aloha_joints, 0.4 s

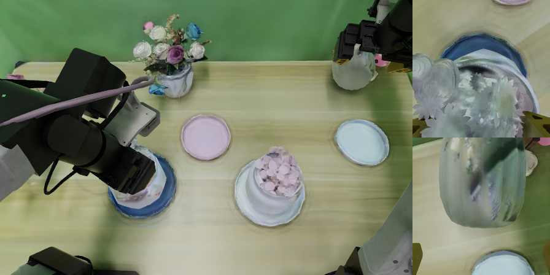R joints -12 119 107 -65 1 0, 444 -322 118, 21 -5 -98, -20 -98 0, 93. L joints -20 63 50 -63 4 11, 195 148 125, 22 -14 -97, -52 -85 1, 57. Camera 1 2 589, 48 2 -88, 3 -100 -1
[-0.352, 1.093, 0.866, -1.092, 0.068, 0.188, 0.61, -0.203, 2.080, 1.859, -1.134, 0.010, -0.004, 0.99]

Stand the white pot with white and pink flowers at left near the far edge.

[-0.350, 1.089, 0.970, -1.168, 0.064, 0.191, 0.18, -0.203, 2.080, 1.859, -1.134, 0.010, -0.004, 1.00]
